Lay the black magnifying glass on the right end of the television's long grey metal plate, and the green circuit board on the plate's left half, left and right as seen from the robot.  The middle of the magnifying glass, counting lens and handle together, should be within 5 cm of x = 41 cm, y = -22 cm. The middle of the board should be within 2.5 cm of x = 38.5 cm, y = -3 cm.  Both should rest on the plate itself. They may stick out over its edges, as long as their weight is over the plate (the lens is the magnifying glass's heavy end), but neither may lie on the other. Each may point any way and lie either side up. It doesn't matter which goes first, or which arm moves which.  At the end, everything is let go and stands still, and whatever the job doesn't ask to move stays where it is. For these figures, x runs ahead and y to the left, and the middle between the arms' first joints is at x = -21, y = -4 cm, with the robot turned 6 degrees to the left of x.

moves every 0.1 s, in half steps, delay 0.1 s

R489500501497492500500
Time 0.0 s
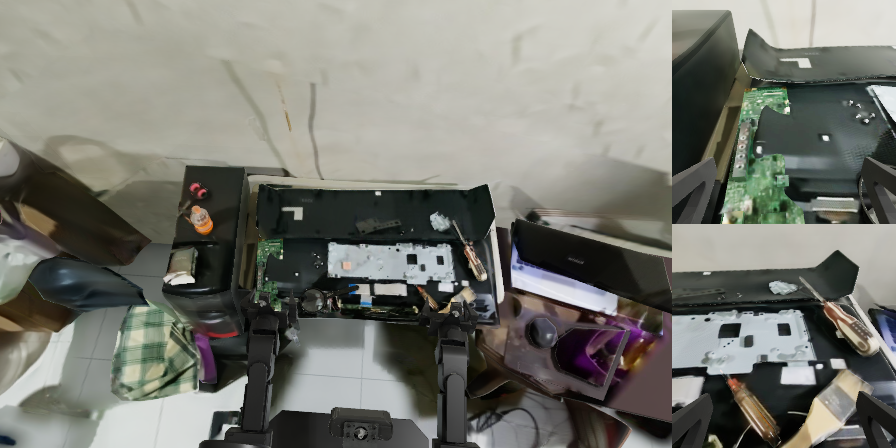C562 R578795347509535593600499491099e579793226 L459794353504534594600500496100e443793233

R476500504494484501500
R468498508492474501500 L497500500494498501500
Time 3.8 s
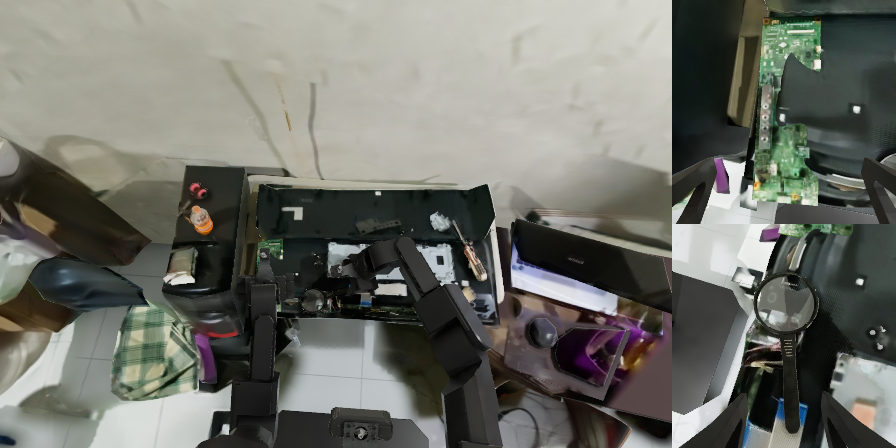C562 R507796356448584486473500596051e580748311 L455792358489585552599508508100e447791265

R503500510503494490500
R502500507 L496500505
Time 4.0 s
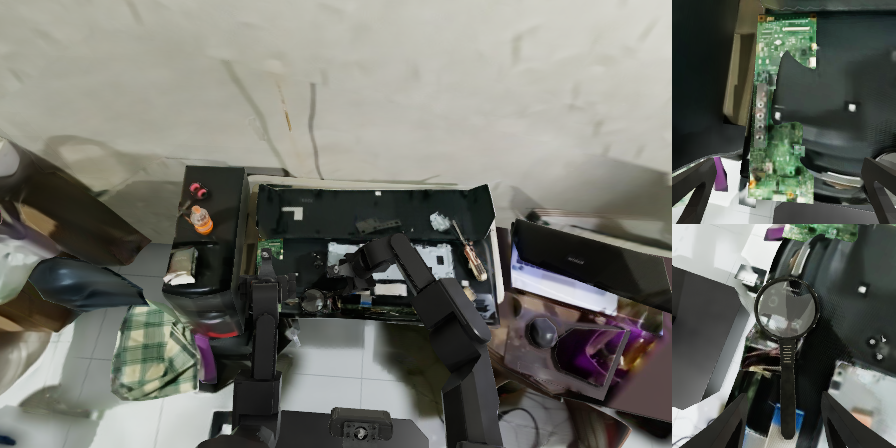C562 R506795357450585485470500595051e578745313 L456792358490586550599508508100e448791265

R502504501 L498500503
R502504501 L498500503
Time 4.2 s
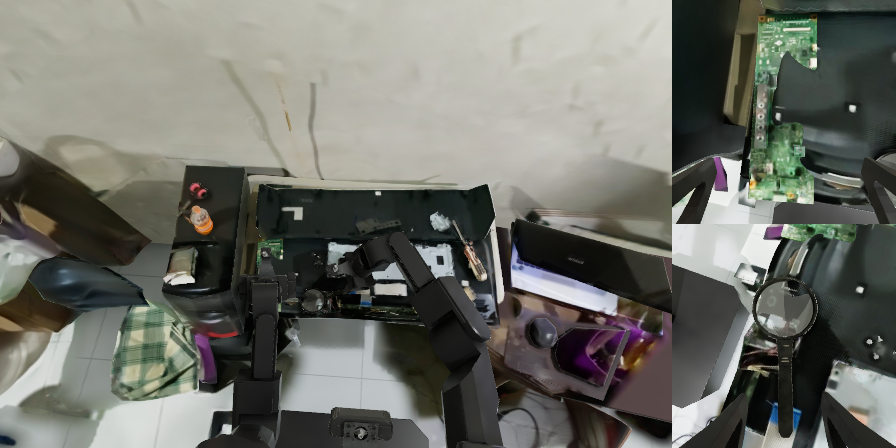C562 R506795357451586485470500595051e578744314 L456792358490586550599507508100e448790266

R502504501
R502504501
R502504501
R502504501
R502504501
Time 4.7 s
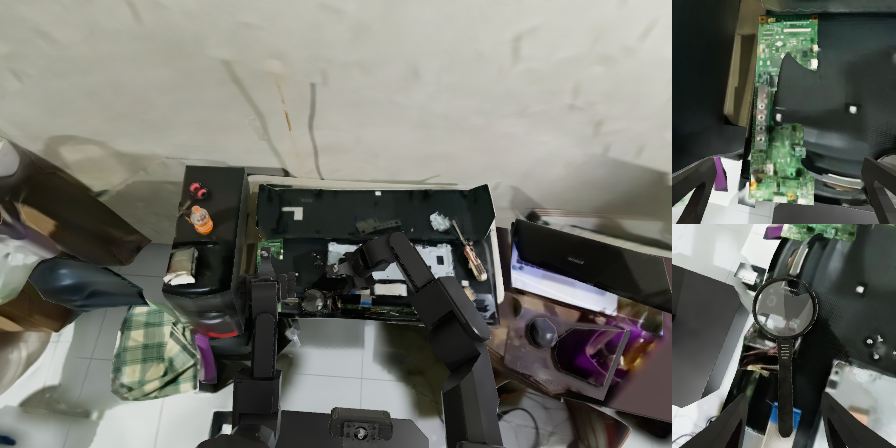C562 R506795357451586485470500595051e578744314 L456792358490586550599507508100e448790266

R502504501
R502504501
R502504501
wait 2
R493520499 L494528511
R484538498 L490554523
R479530494 L489556514
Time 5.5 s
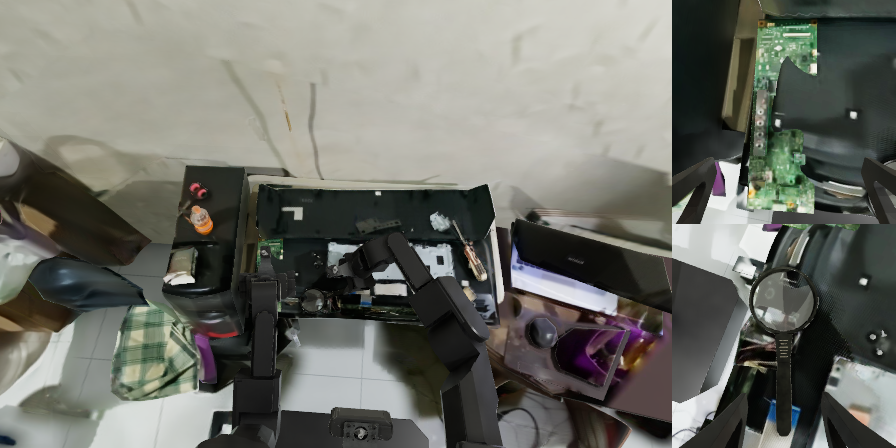C562 R506798358453587486469499595051e577744314 L455795360490585552599506508100e448790266

R477544487496498502500e481496505 L489558514
R477558490e475492509 L487560523
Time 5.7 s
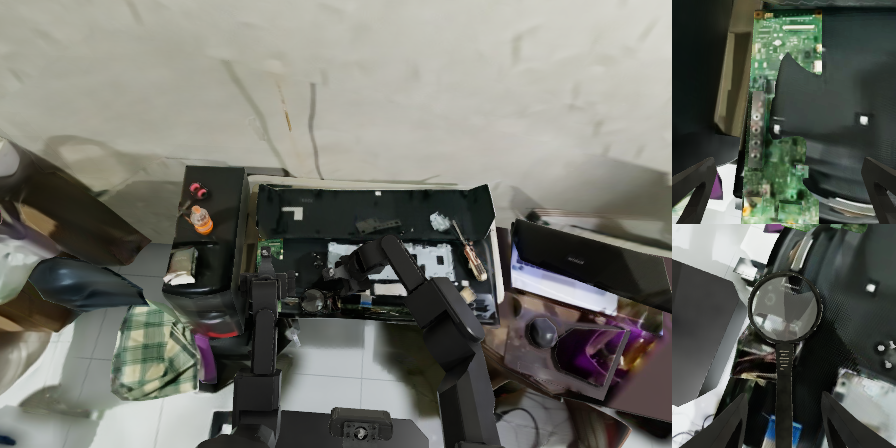C562 R503801357451586485469499595051e574744314 L455800362491586551600506508100e448790266

R486552489499498494500 L486556517
R482530493 L489540514
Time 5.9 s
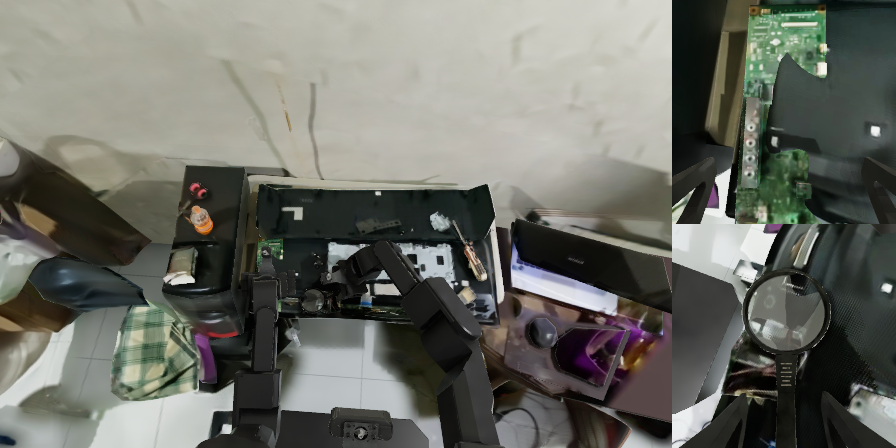C562 R501807356452586484468500595051e572744315 L454806365491586551600506508100e448790266

R488522496 L491522511
R494520495 L491516508
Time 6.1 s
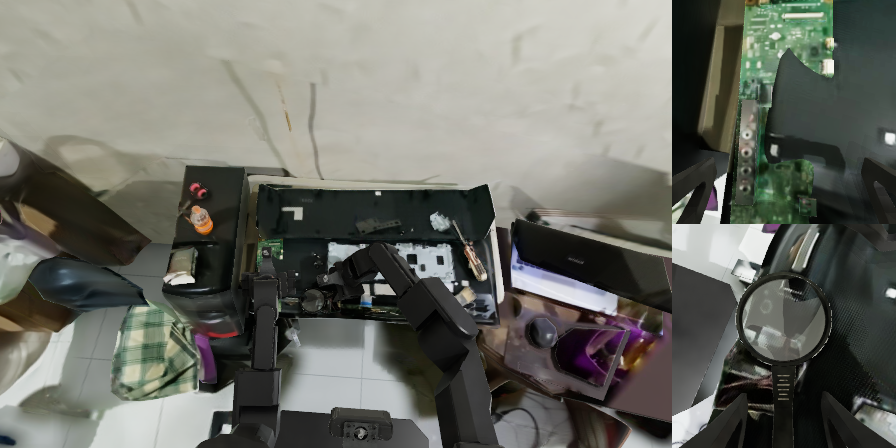C562 R500809356452586485468499595051e571744315 L454809366491586550600506508100e448790267

R494516495e491490505 L492512507
R495514493e492488507 L491510505
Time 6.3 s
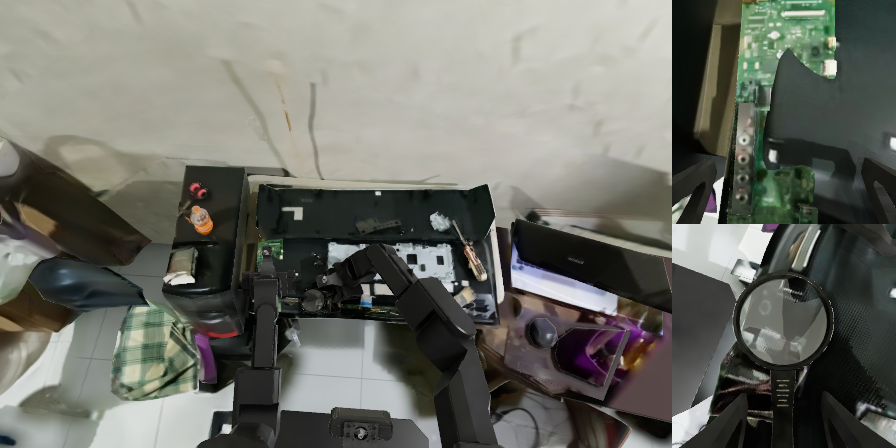C562 R499811355451586485469499595051e570744315 L454810367491586550600506508100e448790267

R500510497 L491508505
R498502506 L492508504
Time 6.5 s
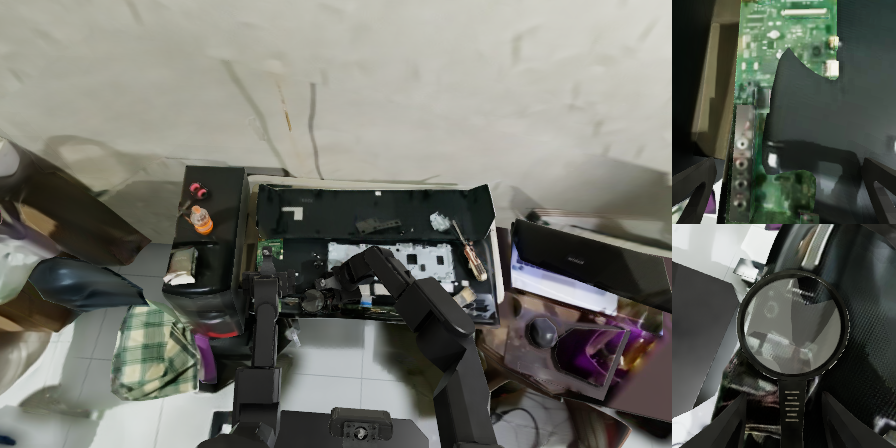C562 R498813354452586484468500595051e569743316 L454811367491586550600506508100e448790267

R500504503 L492506504
R499506502 L493506502
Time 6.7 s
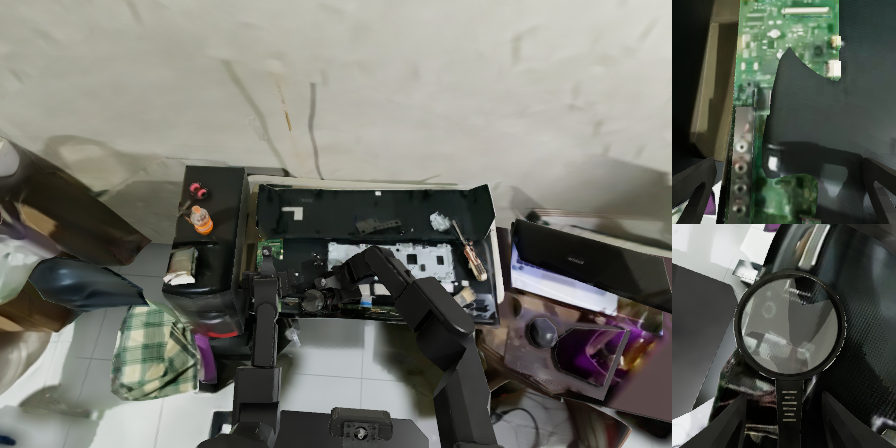C562 R498813354451586484468500595051e569743316 L454812368491586550600506508100e447790268

R499510502 L494508501
R499512502 L494512498
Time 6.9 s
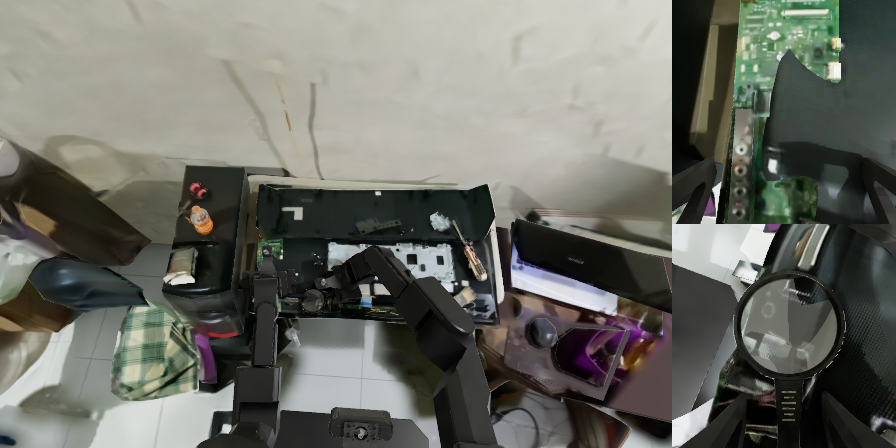C562 R498813354451586484468500595050e569743316 L454812368491586550600506508100e447790268

R499514502 L494514498
R500516500 L492516497
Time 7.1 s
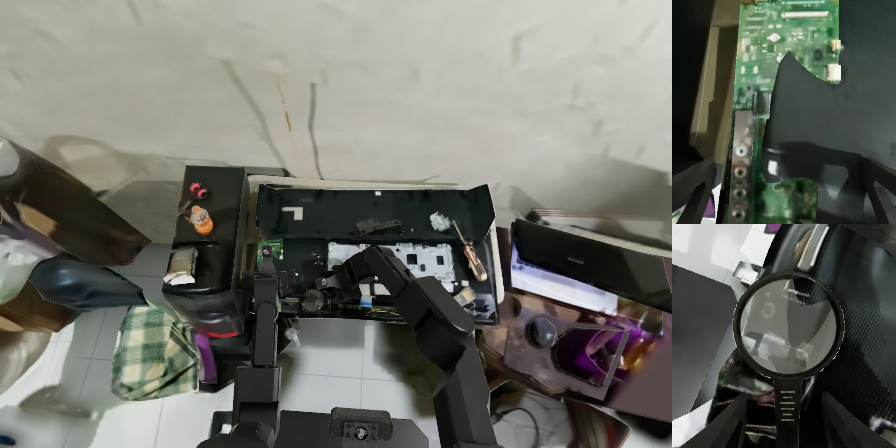C562 R498813354451585483468500595051e568742316 L454812368491586551600506508100e447790268

R500516500500502497460e491492505 L494516495498498503460
R500516500500502497460e492494504 L494516495498498503460
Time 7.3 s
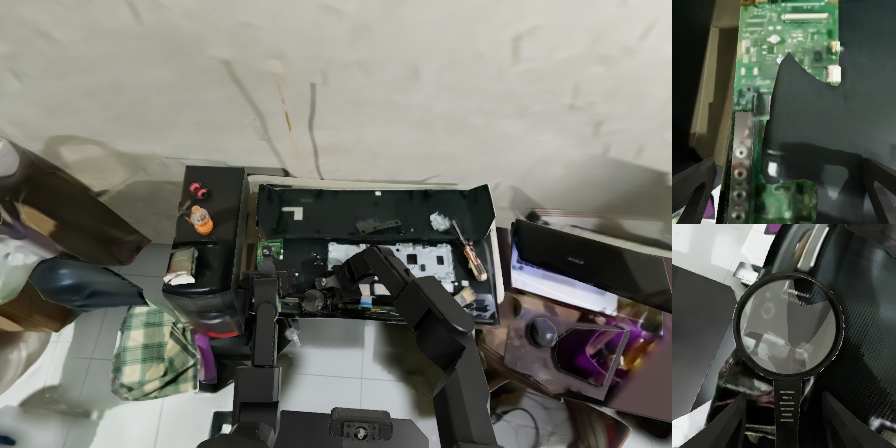C562 R498813355451586483467500595044e568742316 L454812369491585551600506508092e448790268

R500500500500500500463 L500500500500500500460
R500500500500500500484 L500500500500500500460
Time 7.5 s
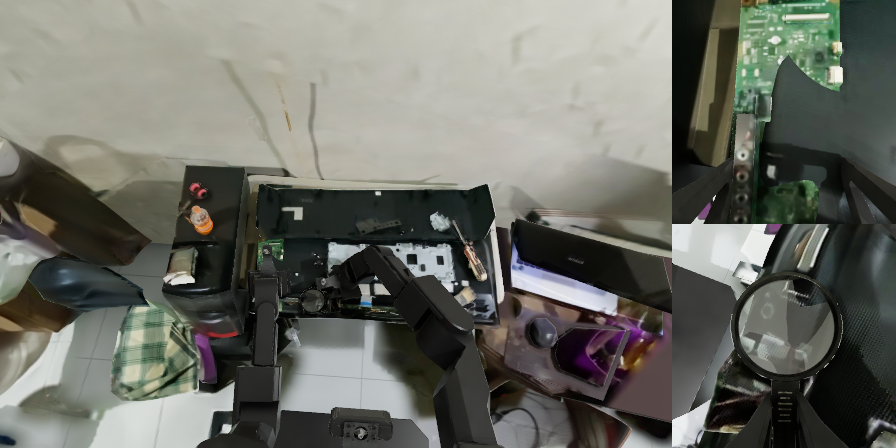C562 R498813355451585483467500595016e568741317 L454812369491585551600506508071e448790268

R499500502500500503485 L500500500500500500460
R503502500500500500485 L500500500500500500460
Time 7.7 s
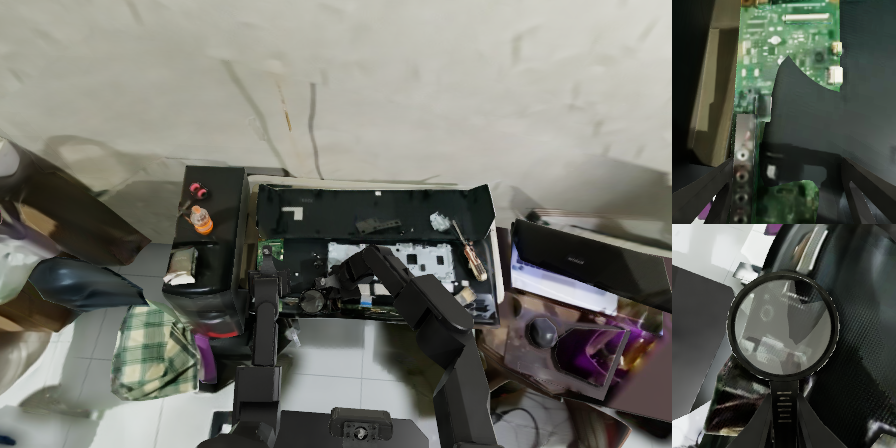C562 R497813355450585483467500595016e568741317 L454812369491585551600506508071e448790268

R503502500500500500485
hold
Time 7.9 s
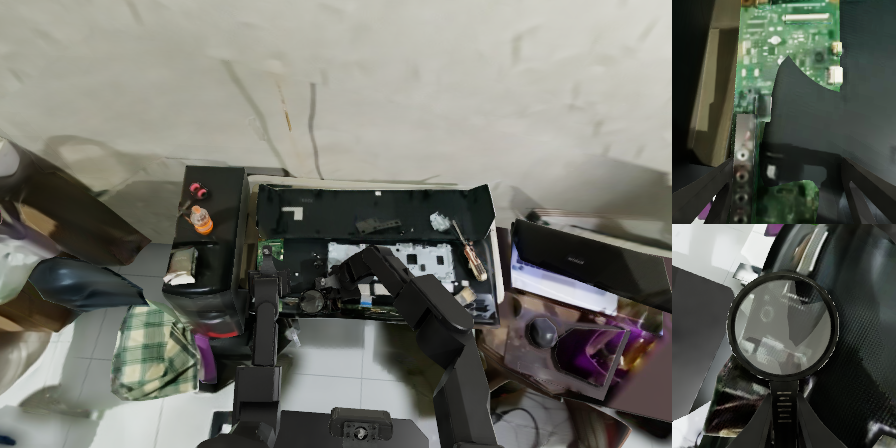C562 R497813354450585483467500594016e568741317 L454812369491585551600506508071e448790268

R503480500 L501492496
R503460500 L502484494
R500438503 L502474481
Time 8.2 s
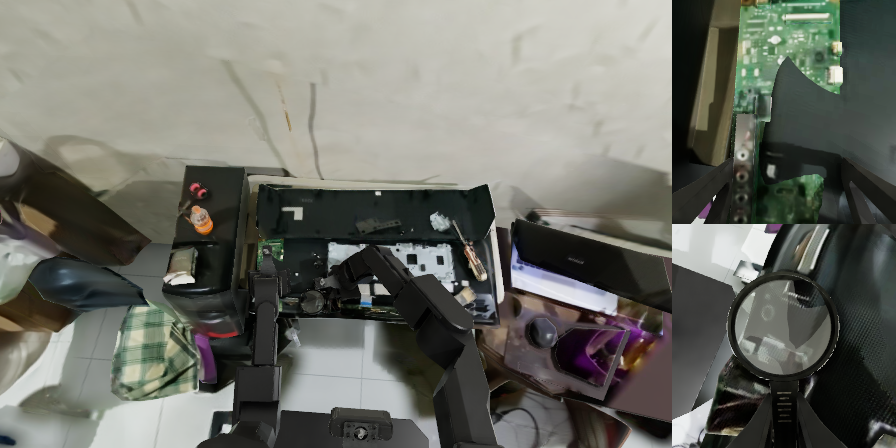C562 R498812354452586483467501594016e568741317 L454812368491586550600506508071e448790268

R499426507503502505490 L501466476
R500428510503500505490 L500464474
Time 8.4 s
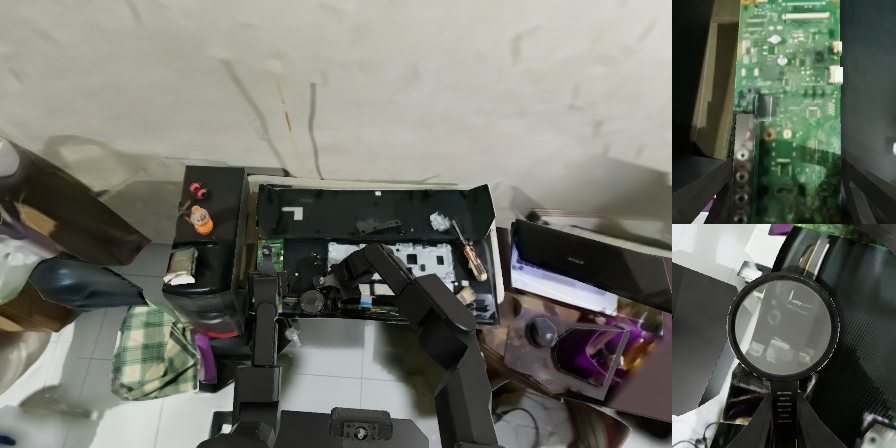C562 R498807353453586482468502595016e570741317 L454810367491587549600506508071e448790268

R498446509503500505490e522476507 L499474482
R500468510 L500470490
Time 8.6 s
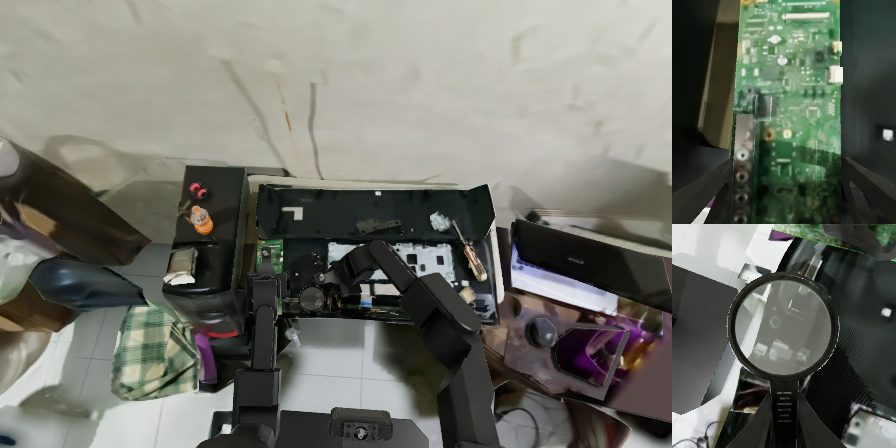C562 R497801354451585482468501595016e572740317 L454808365491587549600505508071e447790266

R509488505 L499466494
R507496501 L500464497
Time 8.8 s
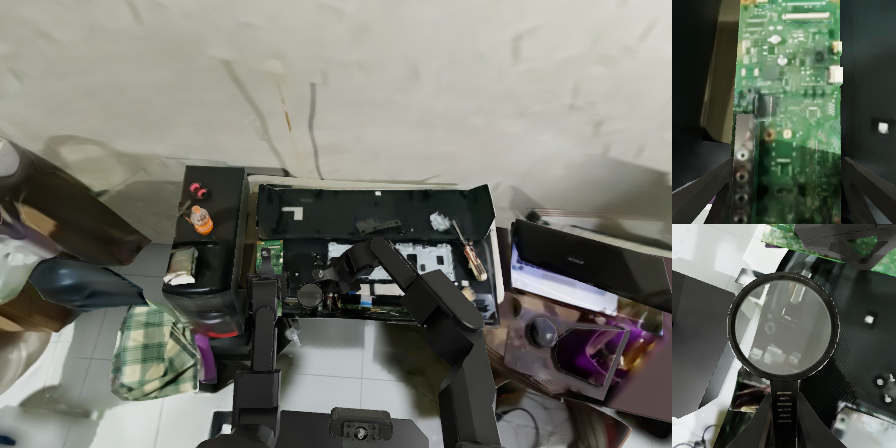C562 R497799355451585483468500595016e573738317 L454806363492587549600505508071e447790266

R504494501 L498468499
R504494501 L497470500
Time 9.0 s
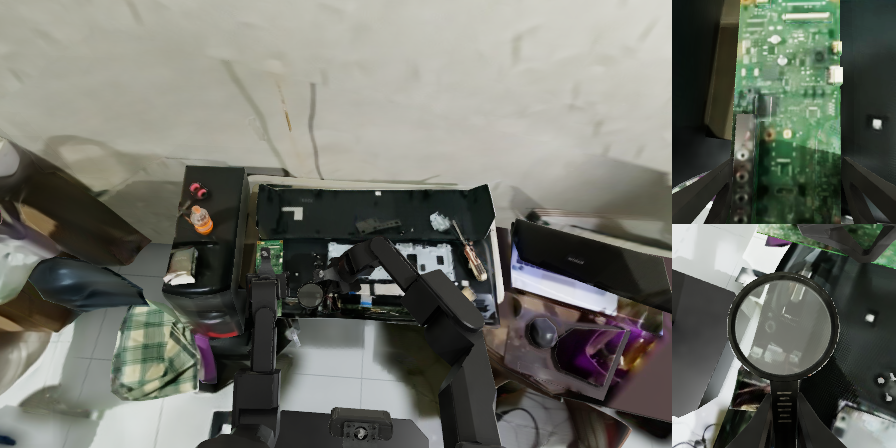C562 R497799355451585483468500595016e573738317 L454804363492587549600505508071e447790266

R504494501e509484505 L499470502
R504494501e508482506 L498468503
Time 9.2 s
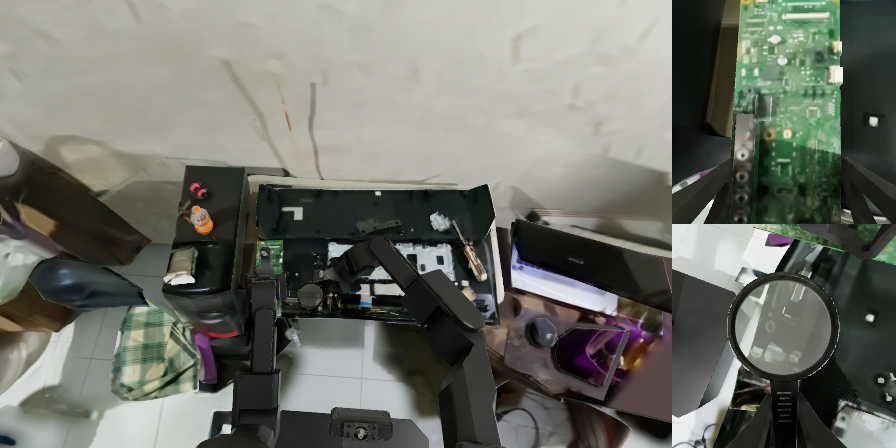C562 R497799354451585483468500595016e573738318 L455803362492587548600505508071e447790266

R509490502 L498466503506500502490
R505488504 L498470503506500502490
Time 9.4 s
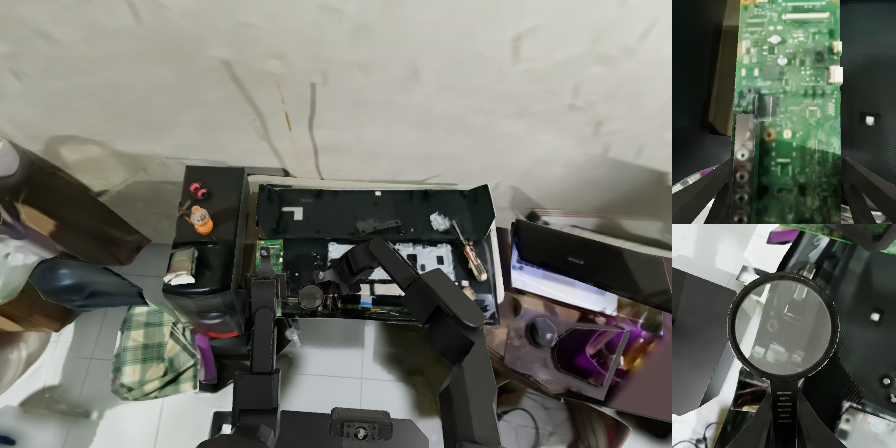C562 R497800354452586483468501595016e573737318 L455801362492587548600505508071e447790266

R503488502 L496476505
R503490502 L496482505
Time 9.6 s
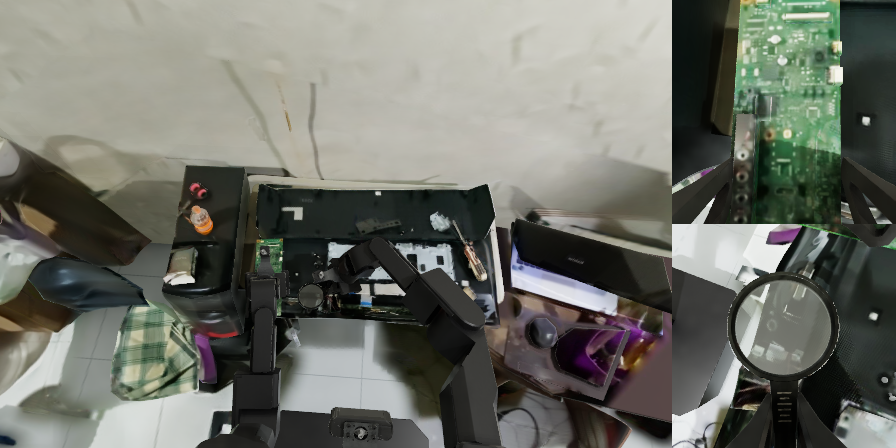C562 R497800354451586483468500595016e573736318 L455800362492587549600505508071e448790267

R503490502 L496484505
R503490502 L496486505
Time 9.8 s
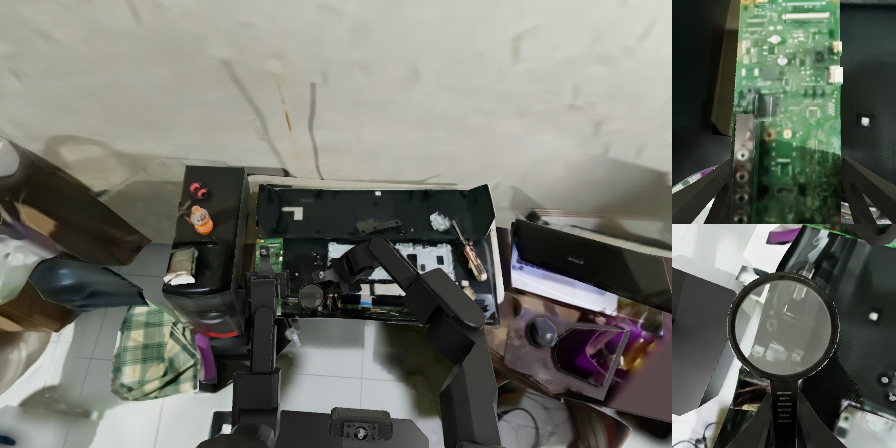C562 R497800354451586483468500595016e573736318 L455800362492587549600504508071e448790267

R503490502 L498486503
R503490502 L496488502
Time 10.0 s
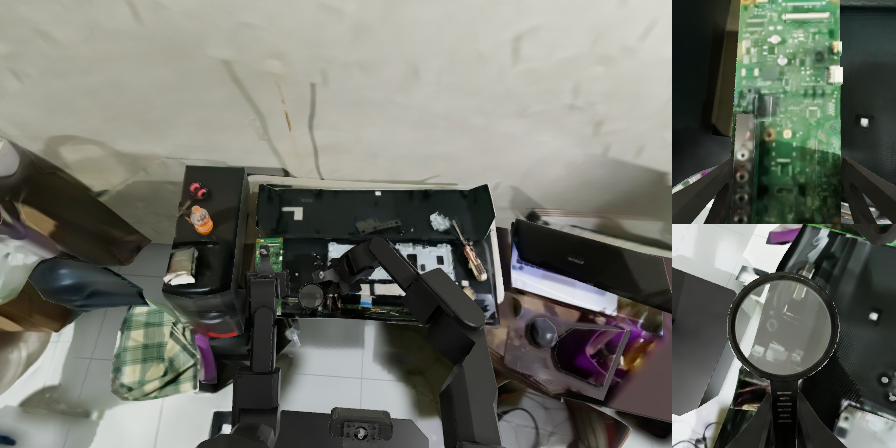C562 R497800354451586483468500595016e573736318 L455799362492587549600504508071e448790267

R502490504 L496490502
R500494503 L496490502
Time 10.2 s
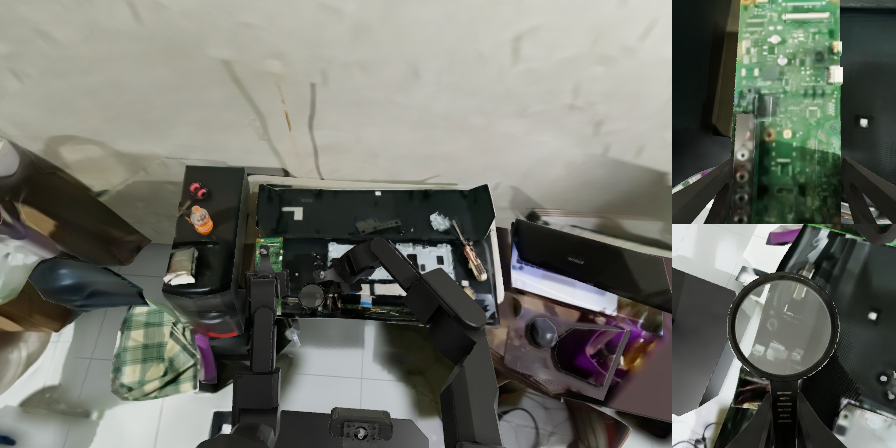C562 R498799354451586483468500595016e573736318 L455799362492587550600504508071e448790267

L496490502
L496494502
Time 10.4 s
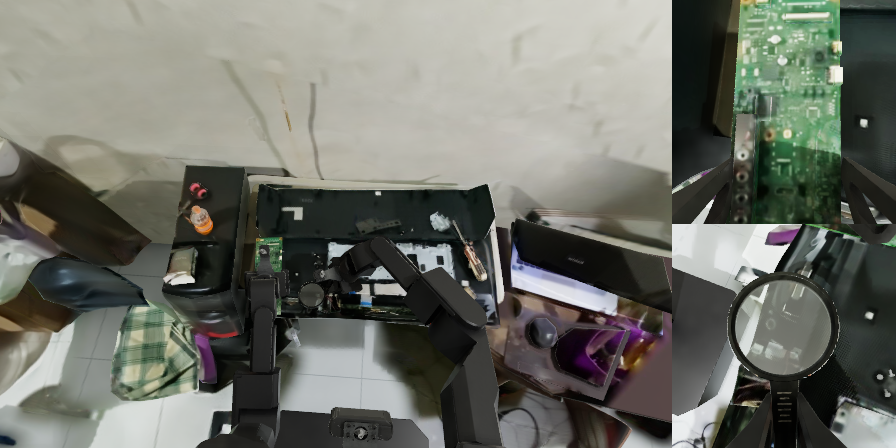C562 R498799355451586484468500595016e574736318 L455799362492586550600505508071e447790267

L497494500
L497494500
L497494500
L497496500
L496496502
L497496500
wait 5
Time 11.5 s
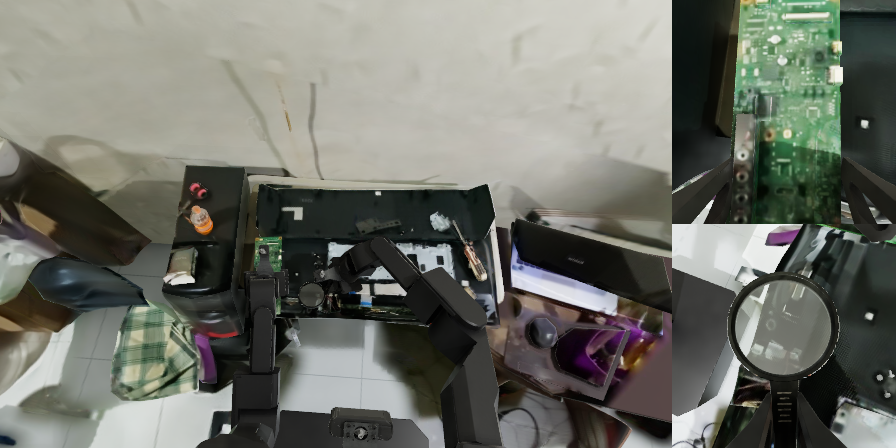C562 R498799355451586484468500595016e574736318 L454798363492586550600505508071e447790267

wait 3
R513498503500508500490 L506500502500504500490
R525500507500516500490 L515500504500508500490
R546508506500526500490 L529500508500516500490
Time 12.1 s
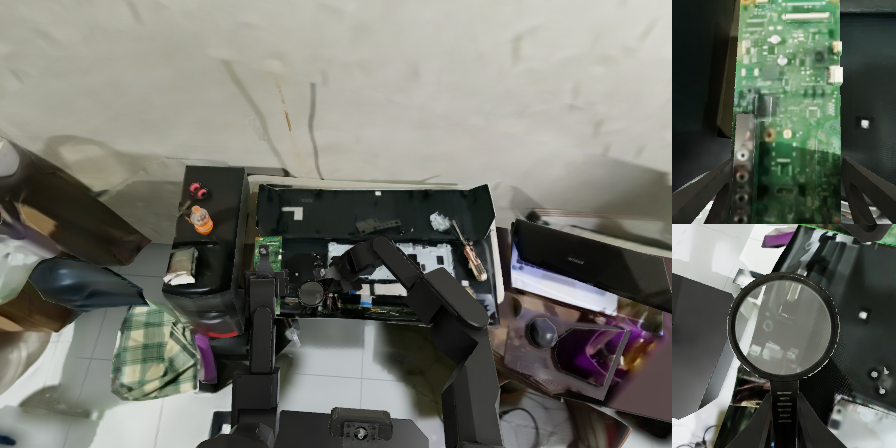C562 R499797356450586486472499596016e576736318 L454798363491586551600506507071e447790267

R552512503499534502490 L547502512498526499490
R554512497499532502490 L551504513498528499490
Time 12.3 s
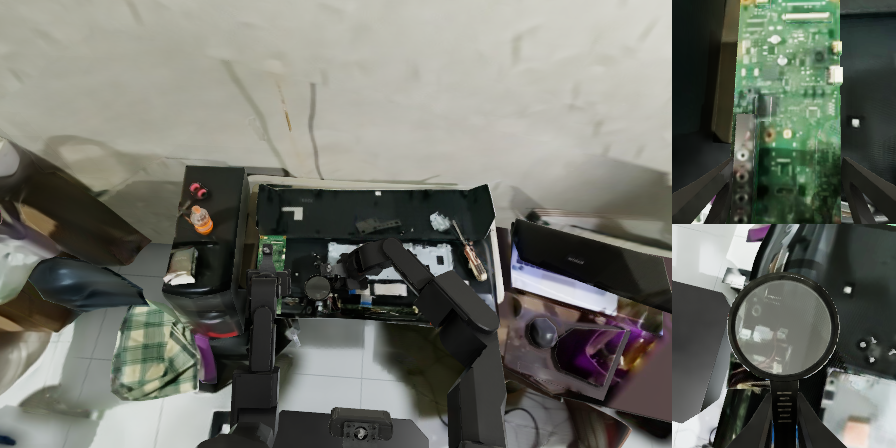C562 R504798358450586493484499599016e582738315 L458797363495586552600506500071e447790268

R547504499498532503490 L547506512498524499490
R543500501499532504490 L547512509497524500490
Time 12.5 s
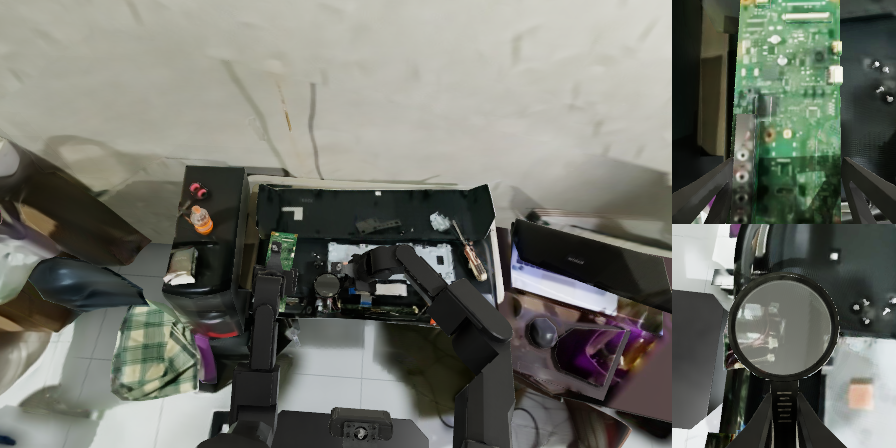C562 R510799359449586499497499600016e589741312 L462796365500585553599506490071e446789269

R546502500500532503490 L550512511497526500490
R550504499499532502490 L548510510497526500490
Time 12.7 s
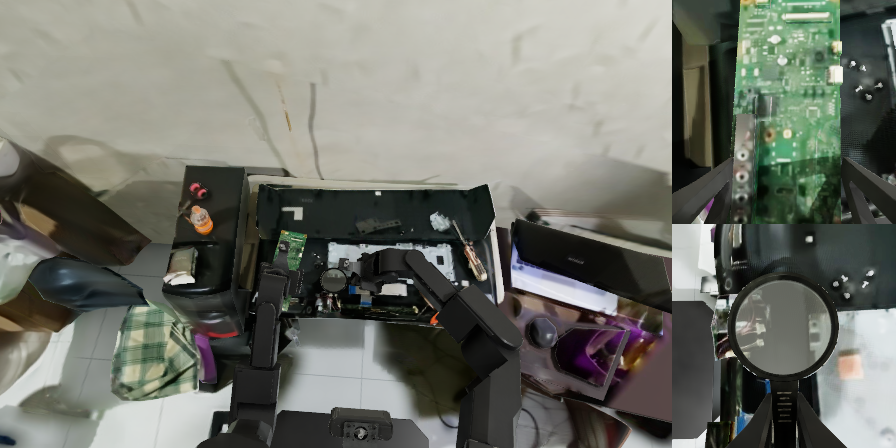C562 R515798361449586506510498599016e595743308 L467796366505585552598506481071e446788271

R547504499498532503490 L547508512498526499490
R544502502499532504490 L548510510497526498490
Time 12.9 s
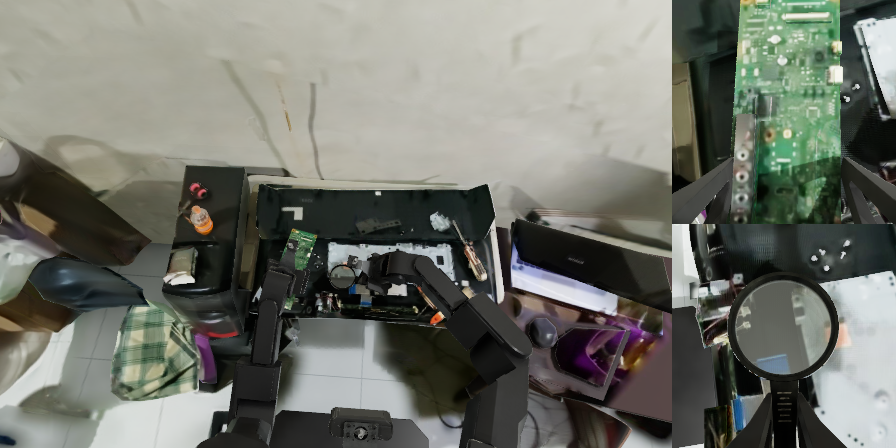C562 R521798362451586513523498597016e600745305 L472796367510585552596506472071e445788273

R547504502500534503490 L545512510497524500490
R550504501499534502490 L547510512497524500490
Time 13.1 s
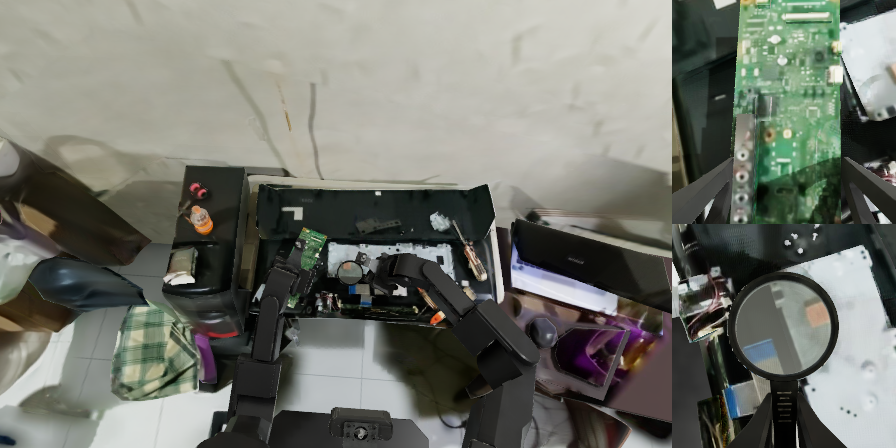C562 R526798363452586520535498594016e604747301 L476796368514585551593506463071e445787275

R548504500499532502490 L549512509496526499490e485482532
R547502505499534502490 L548510510497526500490e484480533
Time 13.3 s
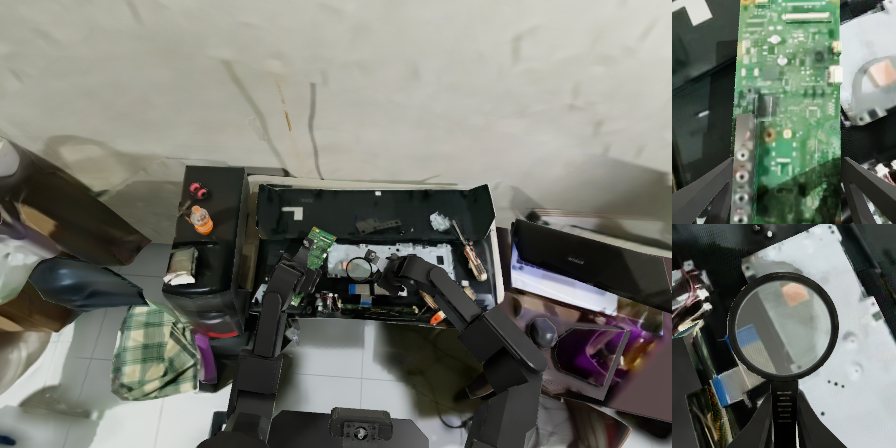C562 R532798365455586526547498588016e608749297 L481796369519585549589506455071e444785278

R549502503499534502490e520530459 L541512510498526503490
R550504504502534501490e517532460 L548512510496524499490
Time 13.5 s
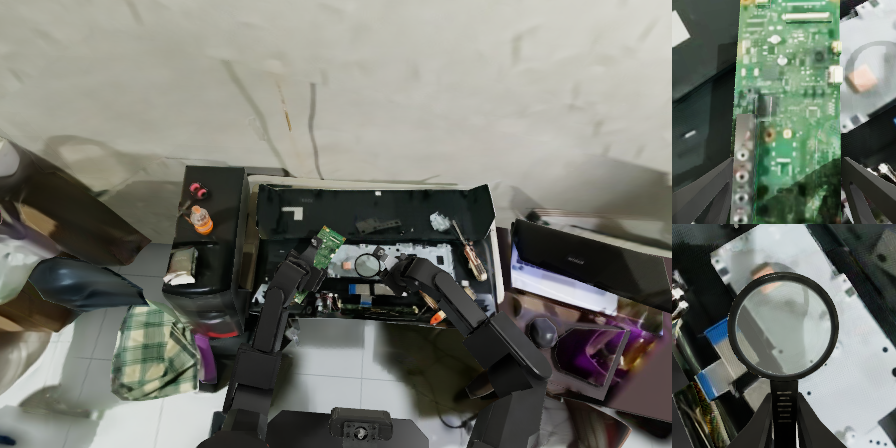C562 R537798366458586531558499581016e610751294 L486796371523585548584507447071e442783281

R552508505502534501490 L549512509496524499490
R553506504500534500490 L552512508496526499490
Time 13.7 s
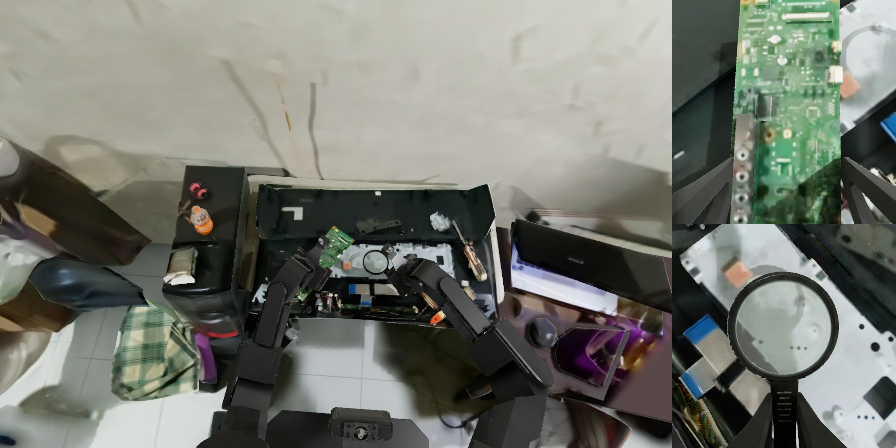C562 R542798367462585536569499573016e612753291 L490796372527585545579507439071e442782284

R555504508500536500490 L552512508496526499490e496474537
R553504507500534500490 L552512508496524499490e496472540
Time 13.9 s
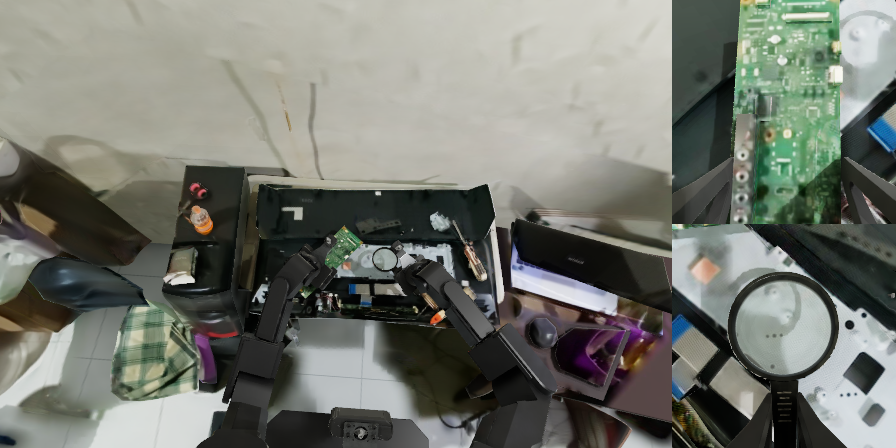C562 R548798368467585541578500563016e613754288 L495796373532585542573507432071e442780287

R555506505500534497490 L541512510498524503490
R555506505498534499490 L542514508494524501490
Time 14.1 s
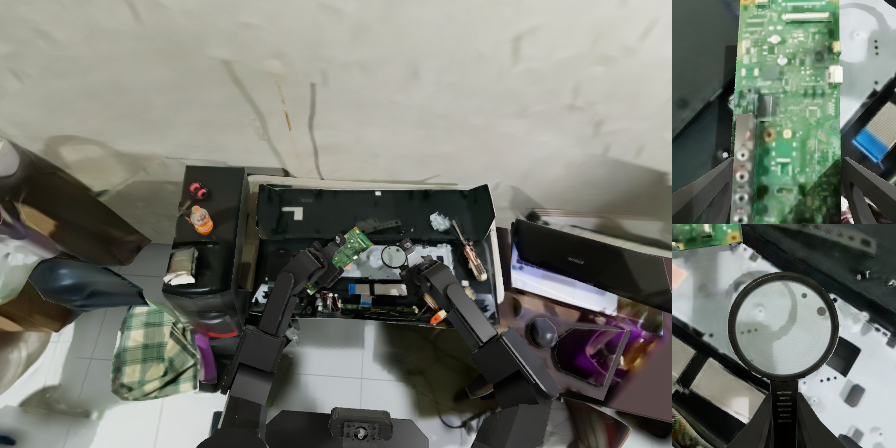C562 R553798370473585545585499552016e614756286 L500796374535585540566507425071e442777291

R553506507500534500490 L547514509494524501490
R556508506501536498490 L551512510496524499490
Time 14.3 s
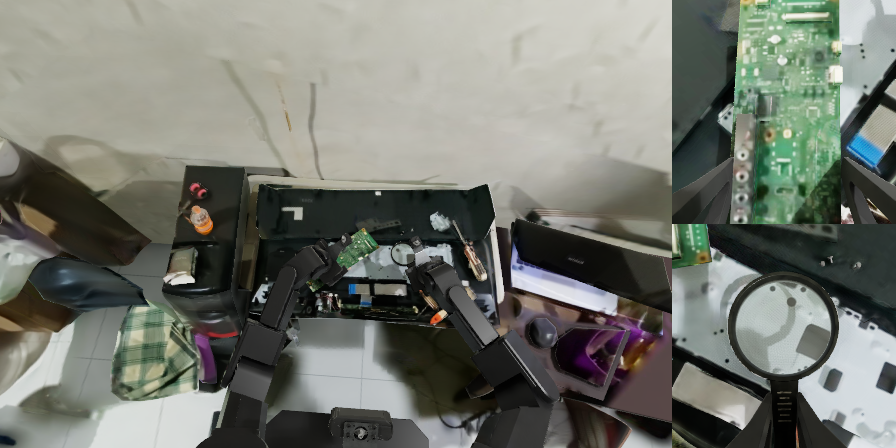C562 R559798371479585548591500541016e615757285 L503796375538585536559508420071e442774295

R555508505500534500490 L553510507496526499490
R555508505500534500490 L559510503494526498490
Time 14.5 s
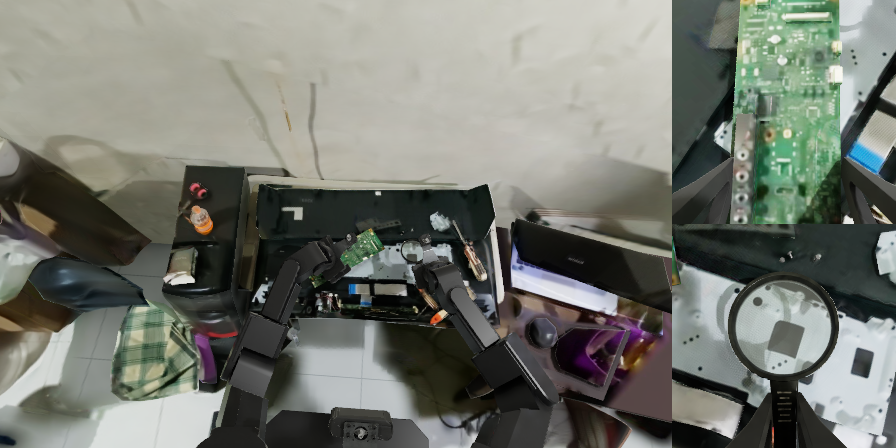C562 R564798372486585551596499528016e615758283 L507796377540585533552509415071e443771299

R558506508498536499490 L559510506494524498490
R553520507497536500490 L556510506494524498490
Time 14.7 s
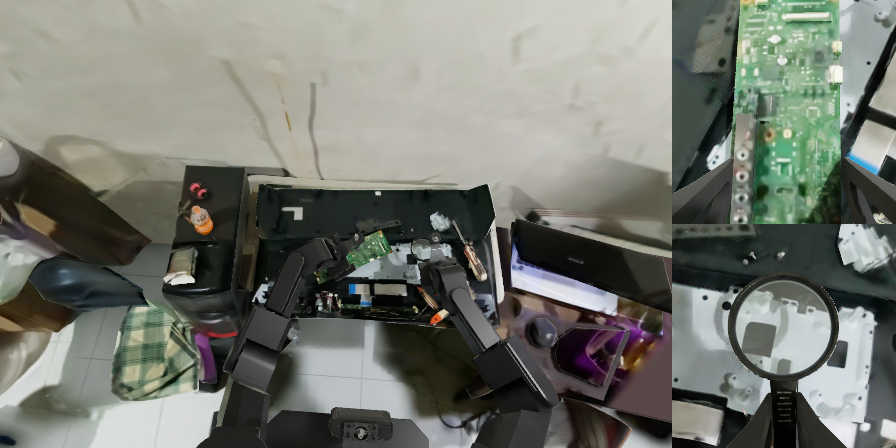C562 R570797373492585553599499516016e615758282 L512796377543585529543508410071e445768303

R553534507498536499490e479528491 L556510506496526499490
R530566501497522500490e472536488 L555512505494524501490
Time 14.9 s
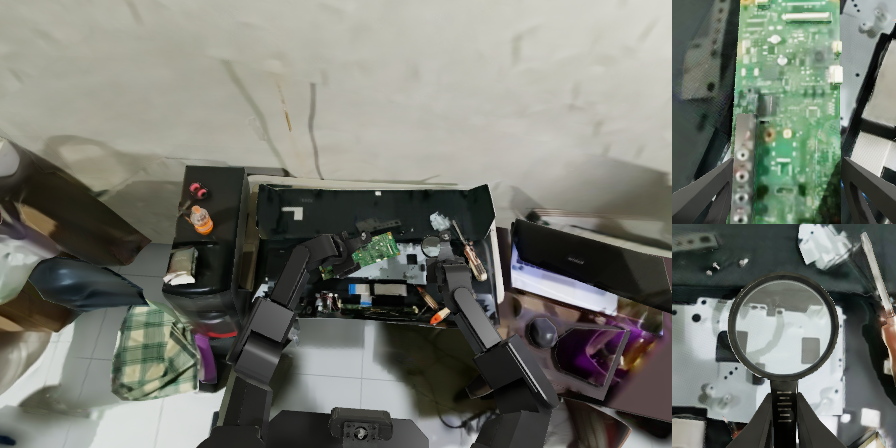C562 R577797375500584554600498503016e615759282 L517796379547585525535508407071e448764307

R504588495495508503490 L553516504494524501490
R499570489492504501490 L536516500494514501490
